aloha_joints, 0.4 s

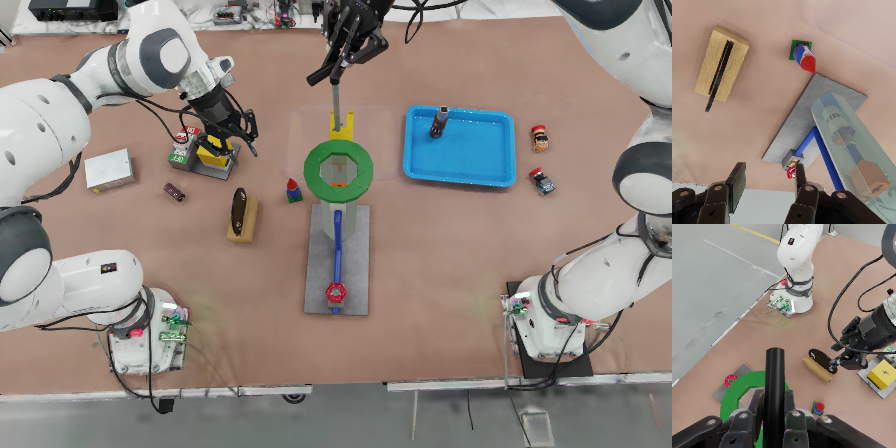R joints 31 6 15 -75 36 88 -77, 304 10 575, -37 47 -80, 79 61 -2, 17. L joints 12 -18 -38 -131 -38 100 -31, 305 221 297, -39 -32 -87, 39 -91 16, 41. Camera -194 11 1120, 37 1 -93, -3 -100 -2
[0.203, -0.310, -0.671, -2.292, -0.656, 1.749, -0.548, 0.49, 0.537, 0.107, 0.261, -1.310, 0.620, 1.529, -1.336, 0.21]

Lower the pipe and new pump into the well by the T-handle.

[0.146, -0.455, -0.691, -2.464, -0.578, 1.905, -0.376, 0.48, 0.504, 0.040, 0.222, -1.436, 0.635, 1.711, -1.224, 0.00]
